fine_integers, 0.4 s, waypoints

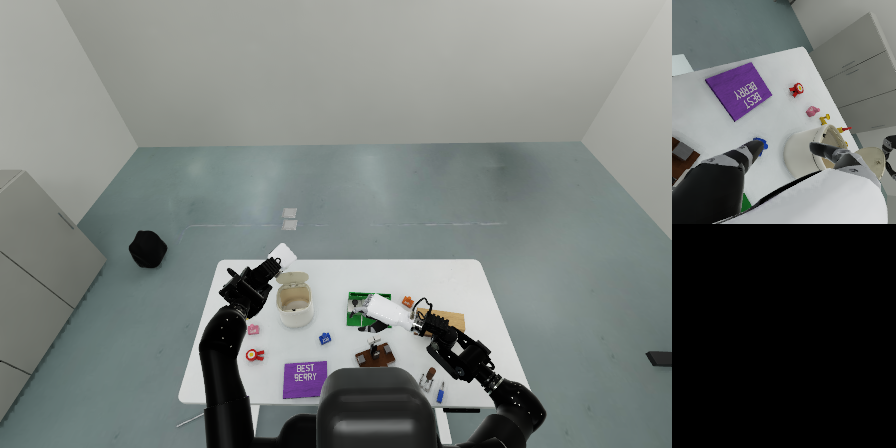R 382 -22 190, -16 83 -53, 51 53 68, 41, tips -25 130 203, -31 186 213, -39 127 163, -60 130 156, -81 134 150. L 612 228 168, 14 14 -98, 81 -59 3, 0, tips 29 123 188, 30 160 196, 37 127 148, 58 132 141, 79 136 135. Camera -72 22 1126, 69 1 -73, -2 -100 -3
38220,-2162,19001,-5526,-23874,-12375,4111,-2524,13010,20275,-3149,18576,21349,-3895,12749,16301,-6025,13021,15599,-8148,13365,15005,61204,22778,16758,-27320,-13947,-2899,0,2865,12300,18801,3007,16001,19622,3689,12691,14811,5835,13190,14138,7949,13594,13484

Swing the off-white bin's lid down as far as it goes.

38211,-2152,19020,-5519,-23869,-12364,4558,-2519,13096,20241,-3155,18523,21356,-3895,12749,16301,-6025,13021,15599,-8148,13365,15004,58700,22543,16494,-27326,-13919,-2793,0,2853,12302,18803,3007,15990,19618,3689,12691,14811,5835,13190,14138,7949,13594,13484
